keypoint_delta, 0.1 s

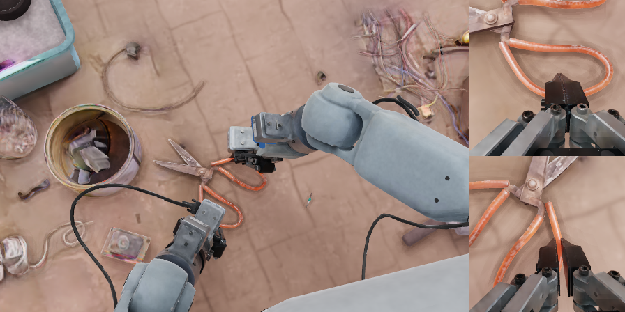R -1 1197 253, -51 86 -3, -6 0 100, 6. L -32 1199 148, 26 84 49, 89 0 -46, 0. Camera 1209, 0 98 21, 100 0 0

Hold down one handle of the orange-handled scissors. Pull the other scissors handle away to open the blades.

R500500500500500506500500494 L478500494500500500500500500
